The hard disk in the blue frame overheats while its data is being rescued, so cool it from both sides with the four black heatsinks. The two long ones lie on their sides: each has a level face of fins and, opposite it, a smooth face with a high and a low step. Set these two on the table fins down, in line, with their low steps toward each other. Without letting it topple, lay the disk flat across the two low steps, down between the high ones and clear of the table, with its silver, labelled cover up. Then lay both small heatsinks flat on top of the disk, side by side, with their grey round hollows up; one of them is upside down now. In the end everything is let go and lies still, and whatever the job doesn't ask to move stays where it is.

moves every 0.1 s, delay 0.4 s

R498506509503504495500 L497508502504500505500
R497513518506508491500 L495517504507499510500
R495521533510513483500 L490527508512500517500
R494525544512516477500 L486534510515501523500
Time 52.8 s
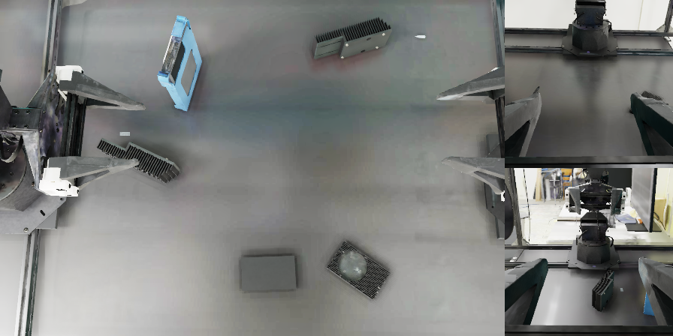C576 R547611286401487502502499600063 L463622289600509499499499400064

R495529554513517471500 L482540512516503529500
R495530558513517467500 L481540512515505531500
R495532560509513464500 L482537510510506533500
R496532560506510463500 L482536508507507534500
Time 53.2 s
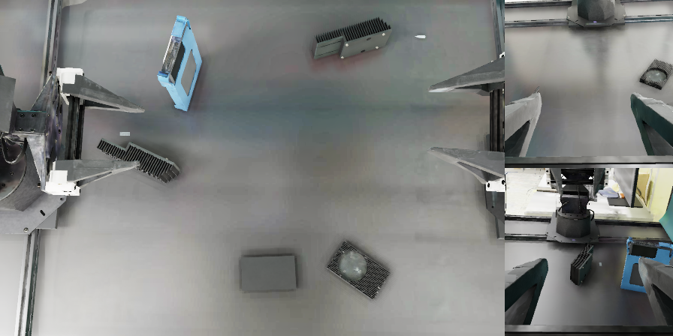C576 R546618293401502511511489599063 L461631291597525501499509400064

R497532560498506464500 L483534507504509535500
R496532558495503464500 L485532507501510535500
R496530557492500467500 L488527506497510532500
R496531554490496469500 L490524504495509530500
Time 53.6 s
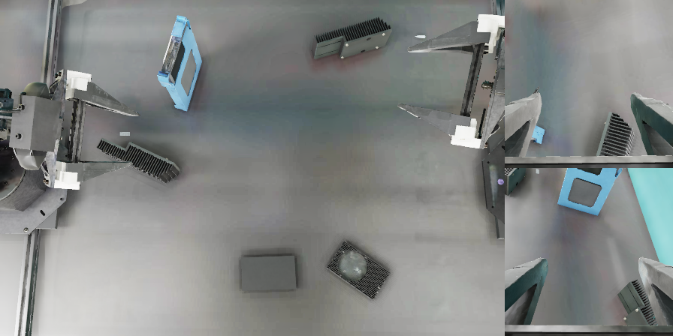C576 R544632312414540531517466592063 L453647295579561503485524404064

R496530552487492473500 L493516503494507523500
R497529551485490477500 L496511502494506517500
R497527545484488482500 L499503501496503509500
R497525540484488486500 L502497500498502502500
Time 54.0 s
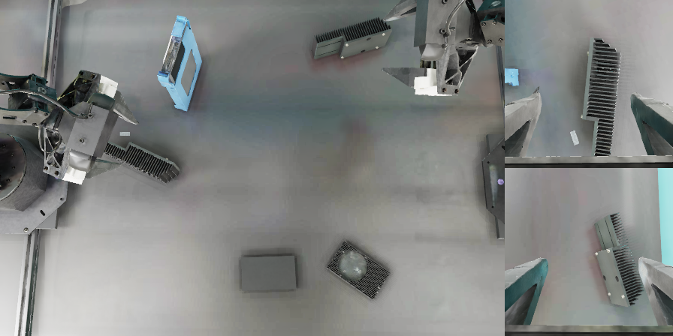C576 R543648334445579527499468595063 L446663297541591494463511408064

R497517532487490492500 L504495500
R498511526489492495500 L504495501
R498500516495495499500 L504494501
R498494509 L504494500
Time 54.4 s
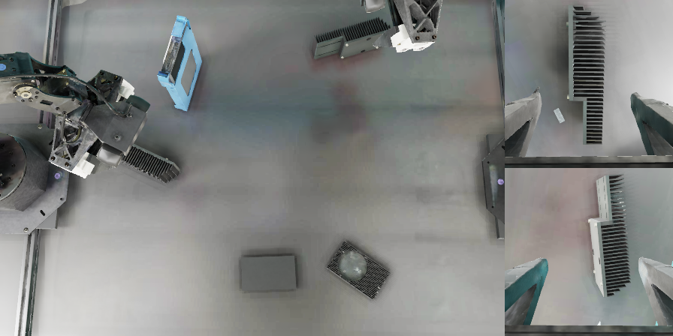C576 R542660347466594505479487597063 L444667298525596488458500409064

R498489505 L503495500
R498488505501500503500 L502497500
R498488504 L501498500
R499488504502501502500
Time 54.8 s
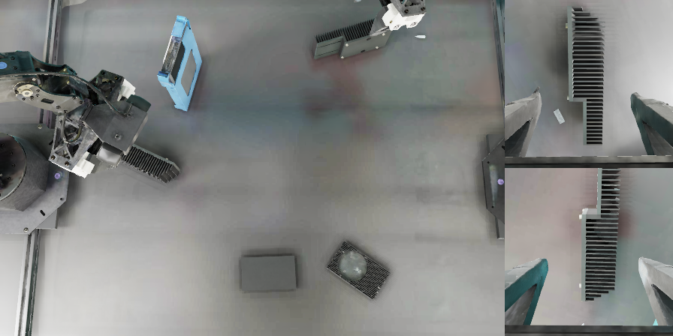C576 R542668354474596490470502595063 L445666298525596487457499410064

R499489504502501502500
R499491503
R499492502
R500495501
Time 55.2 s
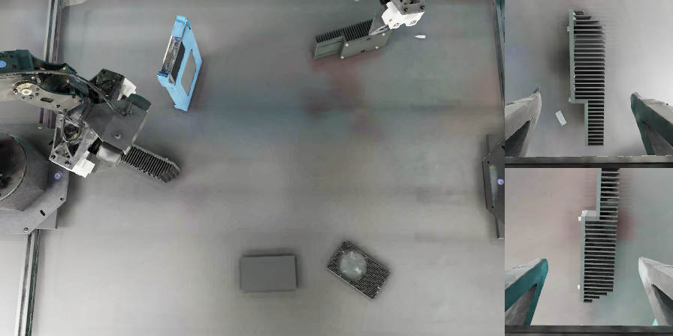C576 R542667355474596489469502595063 L445666298526596487457500410064

R500497500
hold
hold
hold
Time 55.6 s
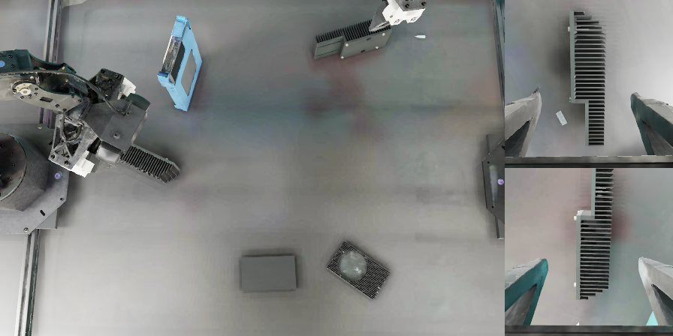C576 R542666355473596490470501595063 L445666298526596487457500410064

hold
L501505499502500505490
L501511498504500509490
L500520496506501515494
L499526496508502518500
L498531498508502517500
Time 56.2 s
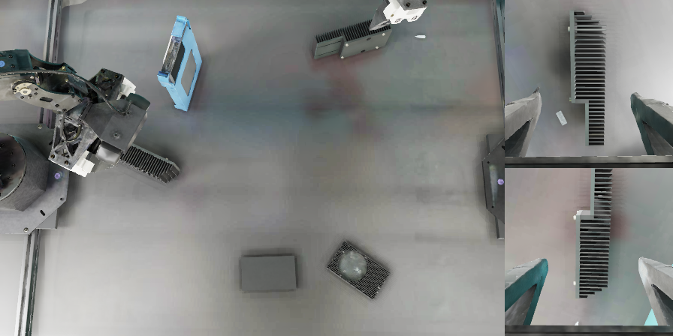C576 R542665355472596491470500595063 L445666298526596488457500410062

L496534498507502514500
L495532499505502509500
L494529499503502505500
L492524498501501504500
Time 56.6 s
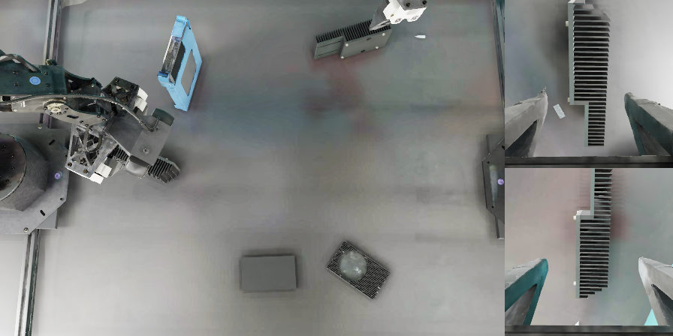C576 R542665355472596491470500595063 L445674298507600496457499410054

L491520498501500503500
L491514498501500503460
L492509498500501503460
L492506497500501503460
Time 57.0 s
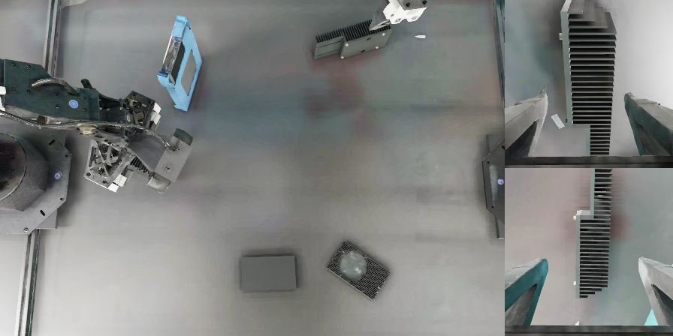C576 R542665355472596491470500595063 L446682298502600500456501410054

L491506498500501503467
L495502498500501501467
L498497499501501499467
L499492499
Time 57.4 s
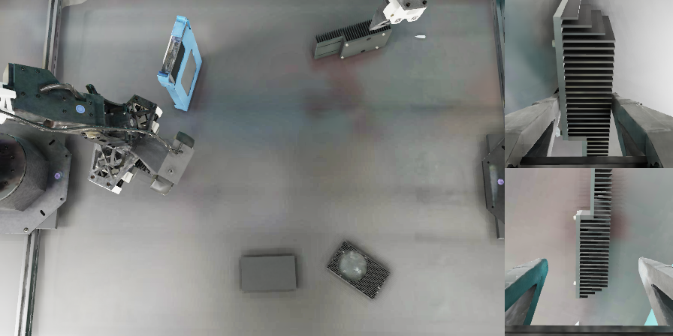C576 R542665355472596491470500595063 L446684298501600500457501410034

L500486498500500499490
L506477493499495499490
L512469489498490498490
L519466480496482501490
L524466474495475504490
